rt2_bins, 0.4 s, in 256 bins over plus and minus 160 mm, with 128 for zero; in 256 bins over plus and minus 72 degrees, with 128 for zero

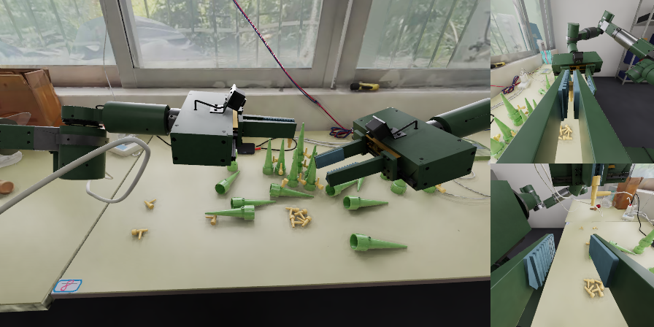R 428 -128 168, -15 94 -31, 99 14 -5, 42. L 450 -58 226, 6 -99 -10, -100 -6 0, 6. Base. Head 0 34. Camera 131 -2 377, 83 1 -56, 1 -100 -1

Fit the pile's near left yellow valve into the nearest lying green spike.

0 91 132 69 74 133 141 128 128 128 128 128 128 128 247 128 128 128 128 128
